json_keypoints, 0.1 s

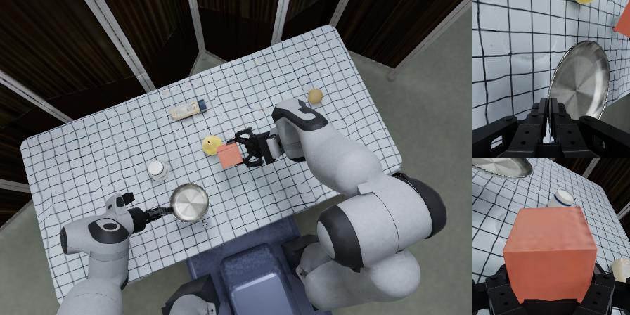R 468 -97 131, 20 86 -47, 90 3 44, 63. L 357 181 139, 1 -69 -73, -1 -73 69, 4. Camera 230 -14 1199, 20 -8 -98, -36 -93 0
{"right": {"points": [443.9, -200.4, 187.0, 430.9, -98.5, 112.5, 505.2, -96.0, 148.7]}, "left": {"points": [356.5, 263.2, 226.1, 357.4, 172.1, 146.9, 357.6, 189.7, 130.4]}}

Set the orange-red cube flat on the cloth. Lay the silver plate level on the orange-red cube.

{"right": {"points": [388.6, -200.5, 142.6, 385.5, -86.1, 94.0, 448.6, -101.2, 98.0]}, "left": {"points": [359.1, 262.9, 223.5, 359.5, 173.5, 142.8, 359.5, 188.4, 128.9]}}
